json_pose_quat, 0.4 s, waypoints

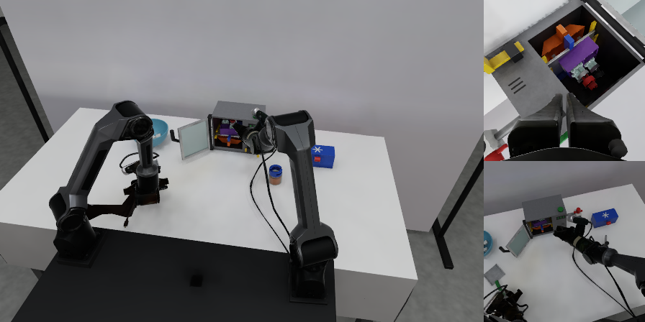R 505 -61 144, 80 37 -47, 1 78 62, 3. L 310 256 35, 72 42 -56, -51 86 -1, 38. Camera -498 -229 888, 75 13 -65, 18 -98 0
{"right": {"position": [0.505, -0.061, 0.144], "rotation": [0.424, 0.150, 0.844, 0.293], "gripper": 0.003}, "left": {"position": [0.310, 0.256, 0.035], "rotation": [0.455, -0.237, 0.851, 0.118], "gripper": 0.038}}

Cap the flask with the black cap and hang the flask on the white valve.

{"right": {"position": [0.477, -0.119, 0.133], "rotation": [0.385, 0.064, 0.907, 0.161], "gripper": 0.032}, "left": {"position": [0.293, 0.250, 0.064], "rotation": [0.449, -0.234, 0.854, 0.123]}}
